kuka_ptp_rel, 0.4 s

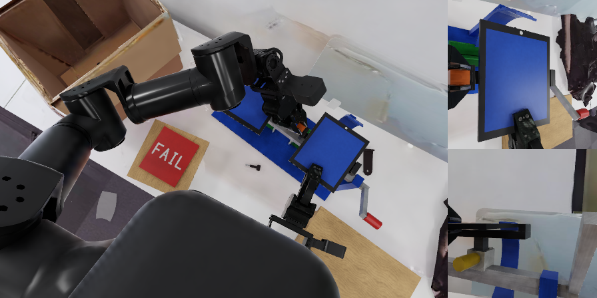R joints 27 -26 48 -117 -92 -52 10, 341 -134 270, 100 4 -1, -1 -6 -100, 5. L joints -36 25 -51 -99 1 39 -68, 420 -50 276, -12 -70 -71, -99 17 1, 16. Camera 159 20 966, 17 9 -98, 47 -88 0

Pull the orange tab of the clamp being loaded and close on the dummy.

R: PTP_REL {A1 -0.05, A2 0.11, A3 -0.18, A4 0.64, A5 -0.68, A6 0.25, A7 1.04}
R: GRIP(18.7)
L: GRIP(8.9)
